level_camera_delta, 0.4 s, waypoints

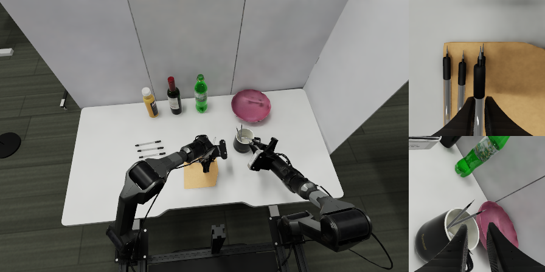R 181 876 451, -49 34 80, 44 -70 56, 16. L -12 997 444, 1 98 21, 10 20 -97, 8. Camera 1063, -1 87 49, 100 2 0

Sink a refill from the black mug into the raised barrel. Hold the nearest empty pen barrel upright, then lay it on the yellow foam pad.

R530550506480493517501 L498523490486505515492
